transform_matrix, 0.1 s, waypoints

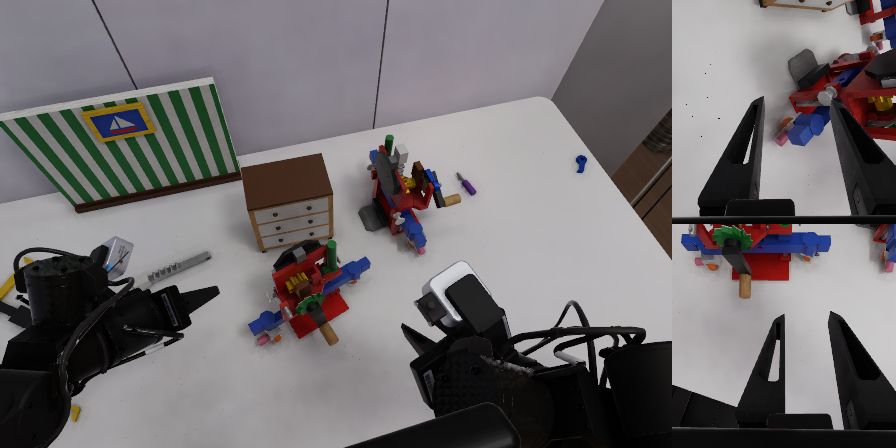R 187 -104 198, 72 23 -65, 31 -95 0, 26. L 322 141 116, 46 -65 -60, -21 -74 64, 40. Camera 58 25 663, 51 -13 -85, -26 -97 0
right matrix: 0.618 0.306 0.725 0.187 0.198 -0.952 0.233 -0.104 0.761 0.000 -0.649 0.198; gripper: 0.026
left matrix: 0.864 -0.207 0.459 0.322 0.171 -0.738 -0.653 0.141 0.474 0.643 -0.602 0.116; gripper: 0.040

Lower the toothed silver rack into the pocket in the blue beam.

right matrix: 0.622 0.303 0.722 0.187 0.194 -0.953 0.233 -0.104 0.759 -0.005 -0.651 0.199
left matrix: 0.869 0.172 0.464 0.342 0.443 -0.687 -0.576 0.171 0.220 0.706 -0.673 0.101
